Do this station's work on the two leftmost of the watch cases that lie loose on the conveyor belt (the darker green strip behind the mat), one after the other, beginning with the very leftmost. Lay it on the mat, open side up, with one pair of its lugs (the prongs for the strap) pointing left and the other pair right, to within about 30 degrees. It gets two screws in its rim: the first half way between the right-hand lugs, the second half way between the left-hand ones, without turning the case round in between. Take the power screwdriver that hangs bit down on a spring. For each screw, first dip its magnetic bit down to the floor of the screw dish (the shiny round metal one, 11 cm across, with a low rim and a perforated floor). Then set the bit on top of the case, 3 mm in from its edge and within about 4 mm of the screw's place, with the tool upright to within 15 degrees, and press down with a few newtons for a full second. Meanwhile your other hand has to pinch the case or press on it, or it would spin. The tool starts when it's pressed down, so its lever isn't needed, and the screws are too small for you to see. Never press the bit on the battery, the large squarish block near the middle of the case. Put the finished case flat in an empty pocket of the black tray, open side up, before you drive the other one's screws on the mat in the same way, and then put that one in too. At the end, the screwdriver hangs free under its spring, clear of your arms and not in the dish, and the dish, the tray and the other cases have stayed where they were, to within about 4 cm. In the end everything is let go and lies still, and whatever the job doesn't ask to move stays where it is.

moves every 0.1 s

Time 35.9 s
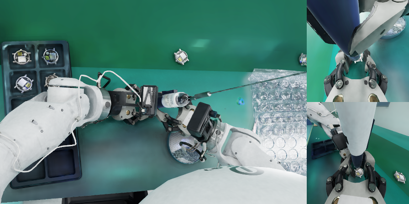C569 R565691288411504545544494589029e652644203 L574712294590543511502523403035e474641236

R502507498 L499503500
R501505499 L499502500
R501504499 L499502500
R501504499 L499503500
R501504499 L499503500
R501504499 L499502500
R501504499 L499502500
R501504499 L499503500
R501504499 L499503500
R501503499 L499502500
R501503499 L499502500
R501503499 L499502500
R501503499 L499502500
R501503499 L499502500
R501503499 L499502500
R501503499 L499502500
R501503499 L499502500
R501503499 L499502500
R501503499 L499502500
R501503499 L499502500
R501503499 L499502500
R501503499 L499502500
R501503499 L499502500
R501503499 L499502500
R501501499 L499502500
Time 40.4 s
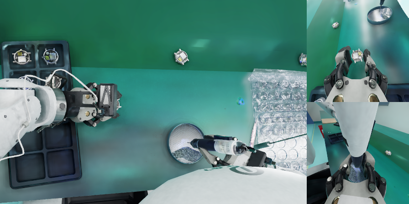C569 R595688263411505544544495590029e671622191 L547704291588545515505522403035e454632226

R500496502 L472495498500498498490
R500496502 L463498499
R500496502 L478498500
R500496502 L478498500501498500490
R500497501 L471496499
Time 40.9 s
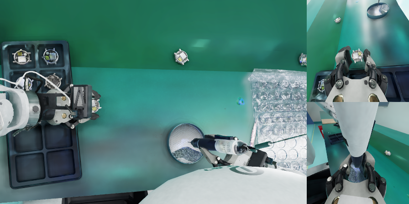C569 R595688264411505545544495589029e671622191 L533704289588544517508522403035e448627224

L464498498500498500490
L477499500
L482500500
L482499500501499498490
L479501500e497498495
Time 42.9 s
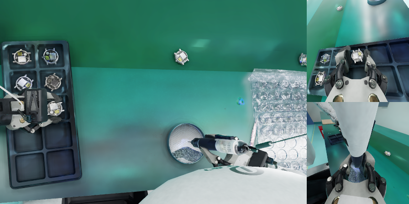C569 R595687264411504545544495589029e672622191 L513708287587544520511522403035e445624221

L501497502
L501498502
L500498501
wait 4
L501500499
L502501498
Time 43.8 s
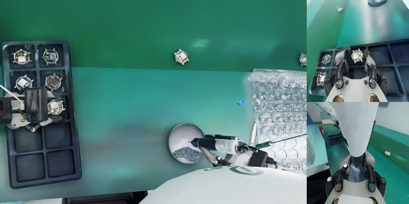C569 R595687264411504545544494589029e672622191 L514707288588543521511523403035e445624221

L502504497
L502507497
L501506498
L500504498
L500502498499500500514
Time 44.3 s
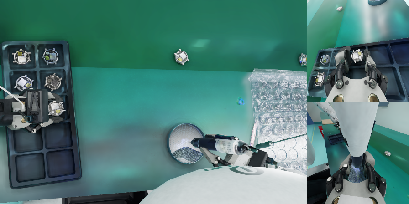C569 R595687264411504545544495589029e672622191 L514709288588543521512523403035e445625221

L501501499499500500507
L501501499500500500505
hold
hold
hold
L500498499
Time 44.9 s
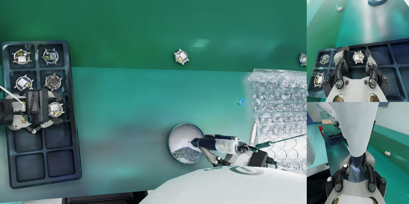C569 R595687264411504545544495589029e672622191 L514709288588543521512523403043e445625221

L500495499
L505488502499499501500
L509483506498498502500
L520484511497496503540
L528490515496494505540
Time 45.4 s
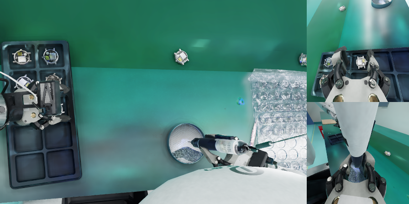C569 R595687264411504545544495589029e672622191 L519704291584549523516519403065e444623220

L525492511497496503540
L526495511497496503526
L528500515496494505514
L535496516496494504505
L522496511498496503500
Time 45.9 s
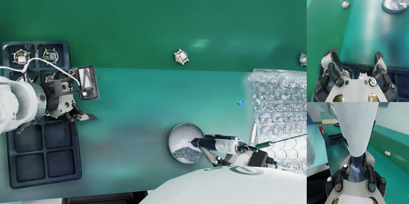C569 R595687264411504545544495589029e672622191 L533704297577558527523513404100e449628221

L522496512498496503500
L526499517496494505500
L535495519496494504500
L521495514498496502500
L521495514498496502500e519513505
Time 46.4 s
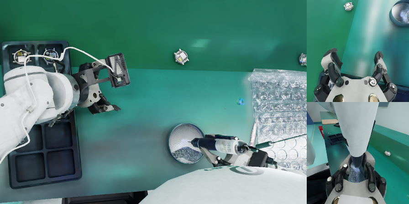C569 R595687264411504545544495589029e672622191 L544704303571565528530509405100e456634224

L525499517496494506500e526516508
L535496519496493504500
L522496513498496502500
L520498512498496503500
L525501516496494506500
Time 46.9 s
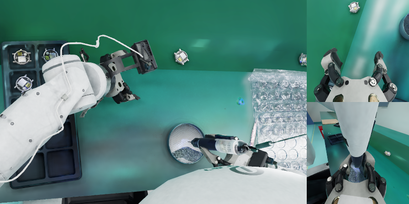C569 R595687264411504545544494589029e672622191 L555705310561573531538507408100e467640228

L535497518495493505500
L522497512497496502500
L521498512497496503500
L524501516496494506500
L535496518496494505500
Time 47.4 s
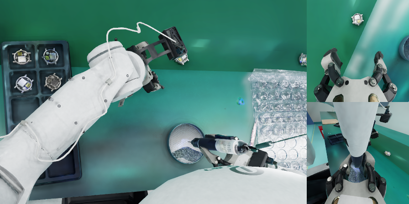C569 R595687264411504545544495589029e672622191 L570705318550581530548503413100e485643238

L520499512498496503500
L520500512498496503500
L524504516495494506500
L533499518495494505500
L520499513498496503500
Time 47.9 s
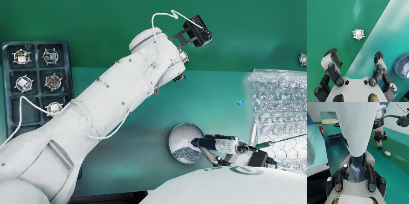C569 R595687264411504545544494589029e672622191 L582706324541586529556501417100e501641247

L515502510498497504500
L515504510497496504500
L518500510498497503500
L513501509498497503500
L510502508498497503500
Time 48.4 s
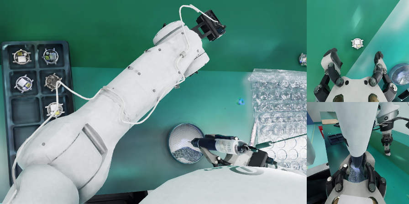C569 R595687264411504545544494589029e672622191 L590707328534590527560501420100e514635253

L506501506
L504500505
L504501506499498501500
L506501506
L507500506499498501500
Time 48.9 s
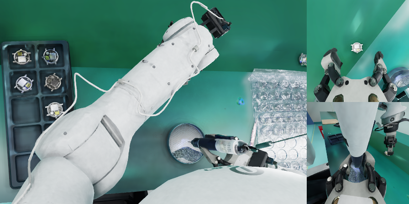C569 R595687264411504545544494589029e672622191 L593708330532591526562501421100e519632256

L505501505e507488510
L503499504e501492509
L498500504
L498501502
L499500501
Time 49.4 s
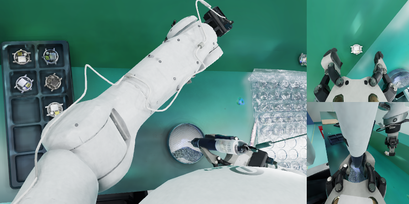C569 R595687264411504545544494589029e672622191 L595709331531592525563500422100e521629258

hold
hold
L499502501500499500463
L499505501500498500463
L500510501500498501476
L501512500500499501494
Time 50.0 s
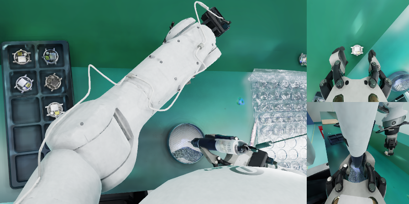C569 R595687264411504545544494589029e672622191 L595711331530592526565501424065e523628258

L500511500
L499509500
L499508500
L500507500
L500507500
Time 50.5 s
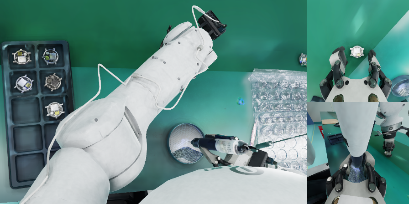C569 R595687264411504545544494589029e672622191 L594716331530592526565501424065e526626259

L500506500
L500505500
L500503500
hold
L499501499500500500460e496499503
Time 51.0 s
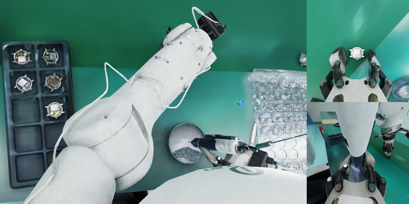C569 R595687264411504545544494589029e672622191 L595717331530592526565500424058e528624259

L499501499500500500460e496499503
L497502500501501501460
L499502499499500500460
L499502499499499500460
L498502499500499500460
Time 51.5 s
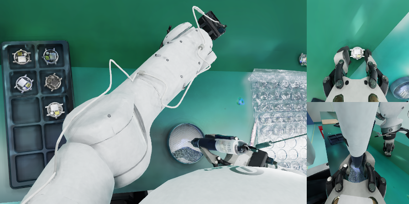C569 R595687264411504545544494589029e672622191 L595717332530592527564501424042e527624260

L499502499
L499502498
L499502498
L499502499
L499502499
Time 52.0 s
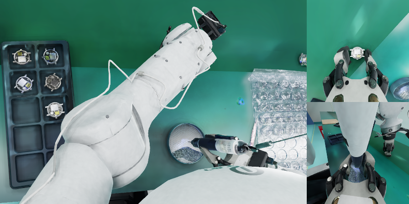C569 R595687264411504545544494589029e672622191 L595717332530591527565501424042e527624260

L499502499
L499502498
L499502498
L499502498
L499502498
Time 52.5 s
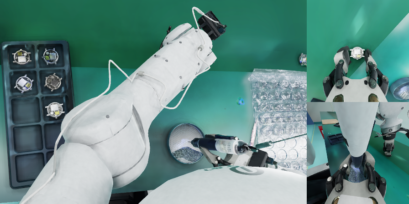C569 R595687264411504545544494589029e672622191 L595717332530591527565501424042e527624260

L499502499
L499502499
L499502499
L499501498
L499501498
L499502499
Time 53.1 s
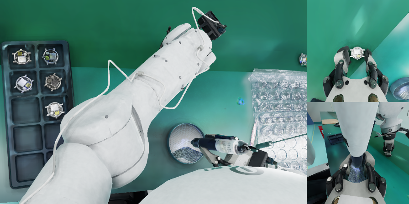C569 R595687264411504545544494589029e672622191 L595717332530591527565501424042e527624260

L499502499
L499501499
L499501499
L499501499
L499498499
L499495499
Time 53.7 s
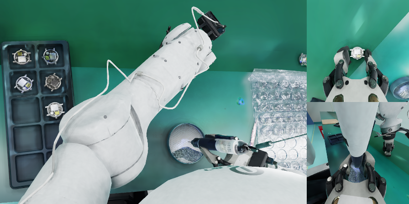C569 R595687264411504545544494589029e672622191 L595717332530592527565501424042e526624260

R501500500 L496486496500497500490
R501500500501500501490 L494478494500495500490
L491478488501491498490
L486482484502486498490
L480491479501484498490
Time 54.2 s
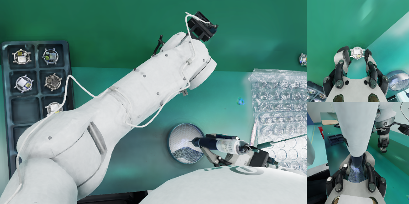C569 R595687264411503545545494589029e671622191 L585711325523592531578501438042e512635254

R500501499 L480493477501484498490
L489495486501490499490e483510489
L489495486501490499490e485508489
L481493484502485499490
L487495486501490499490
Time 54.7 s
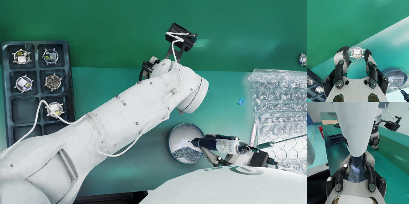C569 R595687264411503545544494589029e671622191 L575711316515592536591502458042e502641245

L488496485501490499490
L481494483501485499490
L487496485500490499490
L487495487501490499490
L480494483502485499490e497510468
